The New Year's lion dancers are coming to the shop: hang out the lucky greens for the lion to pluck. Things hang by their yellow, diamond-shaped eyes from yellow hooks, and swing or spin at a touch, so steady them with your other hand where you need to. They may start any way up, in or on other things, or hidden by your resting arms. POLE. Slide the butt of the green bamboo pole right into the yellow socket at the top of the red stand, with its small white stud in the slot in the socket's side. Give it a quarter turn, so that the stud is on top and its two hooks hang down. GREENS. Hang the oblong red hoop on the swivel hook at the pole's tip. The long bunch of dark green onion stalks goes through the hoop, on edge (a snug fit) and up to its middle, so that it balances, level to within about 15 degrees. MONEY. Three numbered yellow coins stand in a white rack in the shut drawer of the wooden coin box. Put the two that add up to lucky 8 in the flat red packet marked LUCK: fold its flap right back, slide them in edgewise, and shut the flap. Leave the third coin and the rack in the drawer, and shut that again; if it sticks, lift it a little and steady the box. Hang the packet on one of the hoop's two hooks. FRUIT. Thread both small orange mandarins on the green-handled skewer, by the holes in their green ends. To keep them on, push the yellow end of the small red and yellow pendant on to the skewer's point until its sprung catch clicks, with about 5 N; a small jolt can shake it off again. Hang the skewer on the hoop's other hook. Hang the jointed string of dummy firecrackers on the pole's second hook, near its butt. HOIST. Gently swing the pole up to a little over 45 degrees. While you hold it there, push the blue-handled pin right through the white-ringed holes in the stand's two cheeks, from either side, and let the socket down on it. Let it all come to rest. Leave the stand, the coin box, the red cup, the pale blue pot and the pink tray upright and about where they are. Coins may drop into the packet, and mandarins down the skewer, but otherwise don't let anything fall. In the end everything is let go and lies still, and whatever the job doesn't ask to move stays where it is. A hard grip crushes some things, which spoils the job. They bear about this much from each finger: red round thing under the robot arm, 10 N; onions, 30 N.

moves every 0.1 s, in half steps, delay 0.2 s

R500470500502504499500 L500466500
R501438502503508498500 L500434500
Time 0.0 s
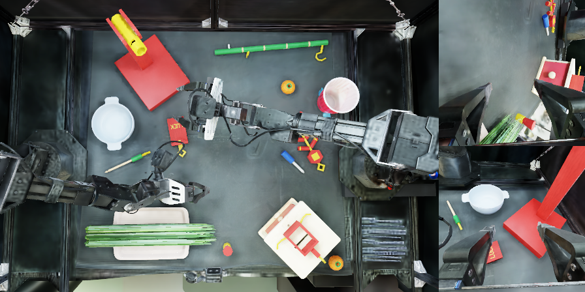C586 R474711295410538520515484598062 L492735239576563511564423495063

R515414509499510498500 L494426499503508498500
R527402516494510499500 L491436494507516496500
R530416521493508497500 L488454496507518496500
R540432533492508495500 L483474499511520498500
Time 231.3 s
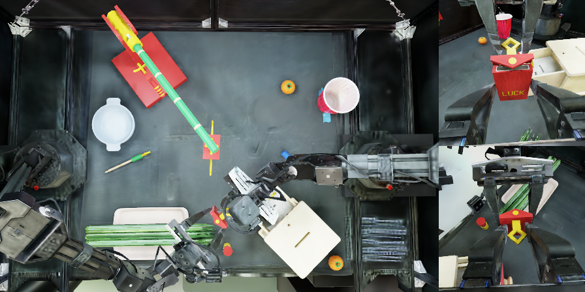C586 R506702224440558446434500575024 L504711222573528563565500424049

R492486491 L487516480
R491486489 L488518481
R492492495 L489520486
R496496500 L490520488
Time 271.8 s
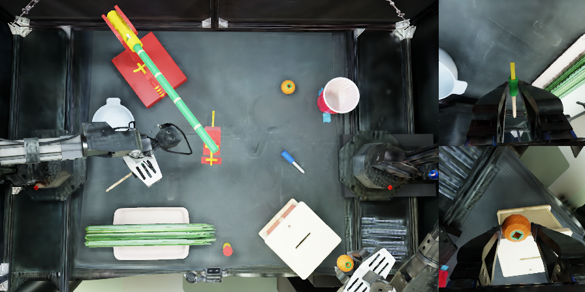C586 R585718194491600500426493433041 L449728251488596474560486421011

R449444509494530509490 L530480488483474499491
R441440512492532510490 L531480485480472499491
R446444508492530510490 L529482489482474497491
R443442511493530512490 L529482489480474499491
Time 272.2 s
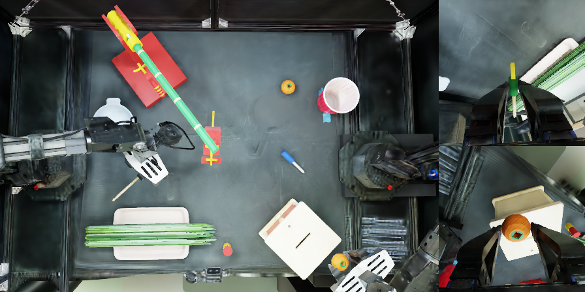C586 R578710197486599501416489447041 L453726247492592461571478433011

R438440511495532510490 L531480485480472499491
R442444509494530509490 L527480487483474499491
R435442510492532510490 L529480486481472500491
R433442510493534512490 L529480486478470500491
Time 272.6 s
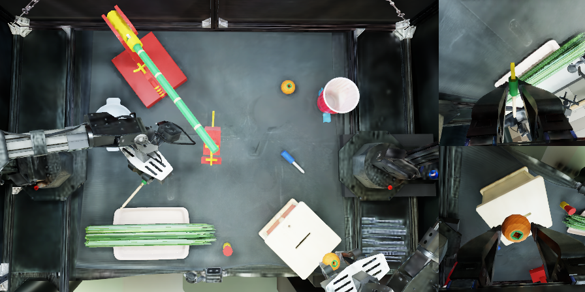C586 R569702200481598502409483463041 L456724244498587451579471446011

R435448510495532510490 L529482489481474500491
R434446512496532509490 L526482488481474500491
R428444510495532510490 L524482485479472501491
R431446511494530509490 L522484486481472500491
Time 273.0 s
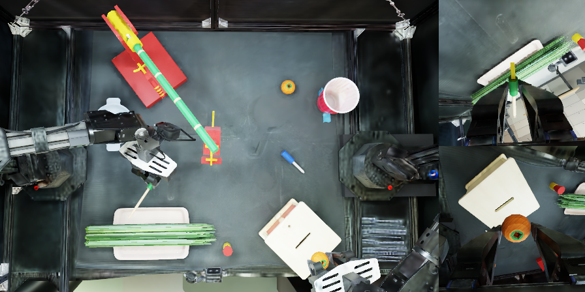C586 R559694202477597504405478480041 L460721241505581441586466462011

R429446512495532510490 L522484486481472500491
R427444511495534510490 L524484485479472501491
R429448512495532510490 L522482486481474500491
R428446513493530512490 L523480488480474499491
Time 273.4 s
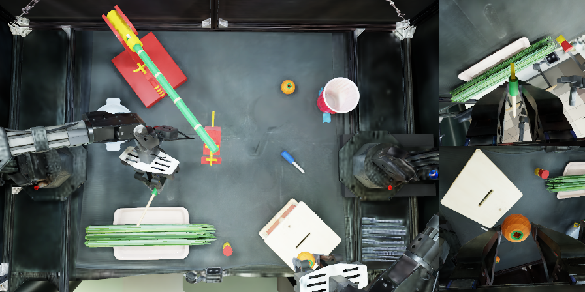C586 R548687204474596507404474497041 L463719237514574434591464479011

R425444512493532512490 L525482487478472500491
R428444513493532512490 L526480488479472501491
R424444515493532512490 L525480487479472501491
R422444515493532512490 L525480487481472500491
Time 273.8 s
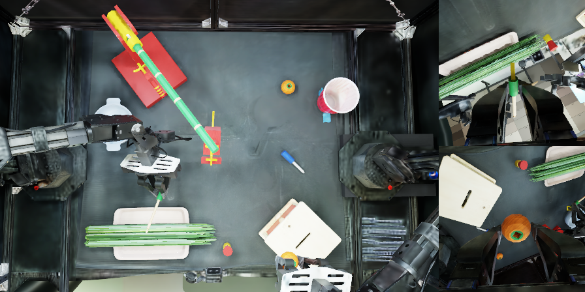C586 R537679206471595510406470515041 L467717233524566428593463497011

R422444515493532512490 L525480487480474499491
R421448517495532510490 L525478484480474499491
R418450517493532512490 L528476480478474500491
R424454518493530512490 L526478481480476499491
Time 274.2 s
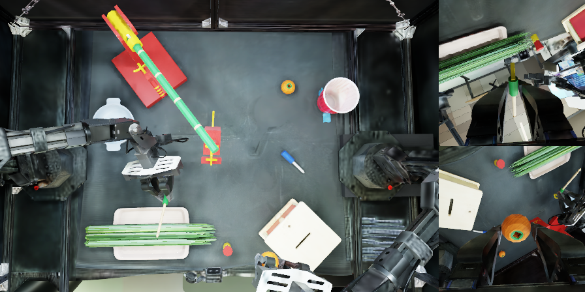C586 R525672207469594514411466531041 L471716231535558426592464515011

R441482519495520510490 L531476478476472499491
R457512518495512508490 L535474477474466500491
R473512513497508507490 L539472472471464499491
R485504510498504504490 L542472473471464499491
